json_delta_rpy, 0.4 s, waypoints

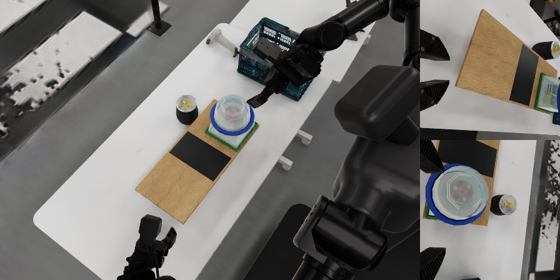R 412 -186 295, 52 8 -85, 14 -99 -1, 102. L 413 322 158, 22 -67 -71, -95 -31 0, 30. Camera 91 552 1332, 28 -42 -86, -83 -55 0

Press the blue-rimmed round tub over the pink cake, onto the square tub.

{"right": {"position": {"x": -2.7, "y": -1.8, "z": 5.2}, "rotation": {"roll": 0.1, "pitch": -0.3, "yaw": 0.2}}, "left": {"position": {"x": 0.0, "y": -0.1, "z": 0.1}, "rotation": {"roll": 0.0, "pitch": -0.1, "yaw": 0.0}}}
